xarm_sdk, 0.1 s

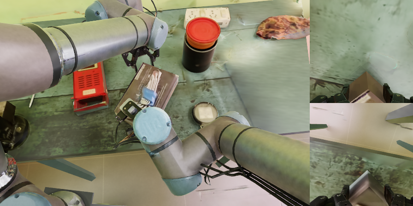R 301 69 58, 31 13 -94, -40 92 0, 64. L 540 113 59, -30 -15 -94, 45 -89 0, 61. Camera 62 -8 760, 43 8 -90, 11 -99 -4
right.set_servo_cartesian([301.3, 69.5, 57.8, -179.8, 19.5, -156.6])
right.set_gripper_position(622)
left.set_servo_cartesian([540.1, 112.8, 59.3, 180.0, 19.8, 26.5])
left.set_gripper_position(592)

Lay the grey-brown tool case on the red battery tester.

right.set_servo_cartesian([305.7, 72.8, 72.9, -179.9, 20.1, -156.6])
right.set_gripper_position(233)
left.set_servo_cartesian([539.7, 116.7, 72.2, 180.1, 20.1, 27.0])
left.set_gripper_position(207)
